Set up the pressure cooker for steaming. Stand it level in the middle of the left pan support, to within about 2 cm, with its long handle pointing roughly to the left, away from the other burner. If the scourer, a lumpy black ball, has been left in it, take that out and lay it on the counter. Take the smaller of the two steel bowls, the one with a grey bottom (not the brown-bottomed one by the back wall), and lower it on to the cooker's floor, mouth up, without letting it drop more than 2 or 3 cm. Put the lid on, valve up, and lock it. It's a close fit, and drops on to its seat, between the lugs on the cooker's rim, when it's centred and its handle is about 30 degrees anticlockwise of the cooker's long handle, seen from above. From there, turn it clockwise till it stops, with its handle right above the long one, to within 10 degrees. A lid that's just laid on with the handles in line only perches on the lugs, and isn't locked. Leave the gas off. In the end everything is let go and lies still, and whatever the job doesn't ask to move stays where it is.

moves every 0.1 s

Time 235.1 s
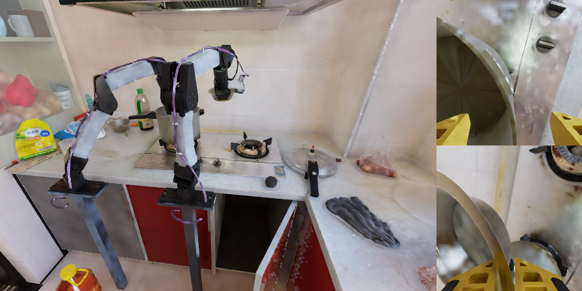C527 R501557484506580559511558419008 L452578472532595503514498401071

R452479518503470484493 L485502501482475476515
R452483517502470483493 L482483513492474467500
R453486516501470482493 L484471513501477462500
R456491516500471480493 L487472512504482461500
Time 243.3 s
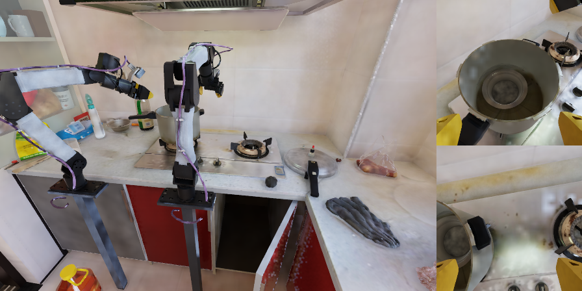C527 R492559490513583555595505470079 L420552479573541554559499420078

R574512474507500503500
R573519475507499504500
R572531476506499505500
R571539478505498506500
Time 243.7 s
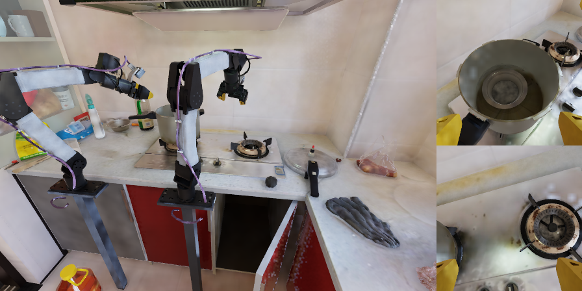C527 R519565479515581556592509463079 L420552479573541554559499420078

R569542477507498506500
R569546477507498507500
R568551473508498506500
R567549470510498504500
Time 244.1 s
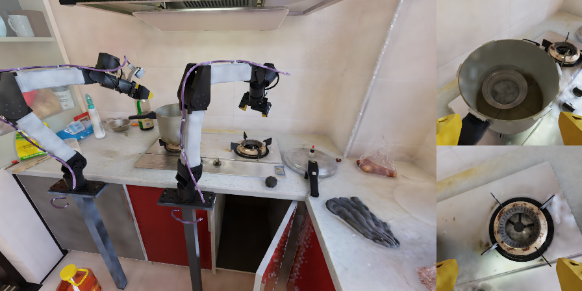C527 R543575467514579560590515458079 L420552479573541554559499420078

R565546466512497501500
R565542464514496498500
R564537462515496494500
R563533461515495492500
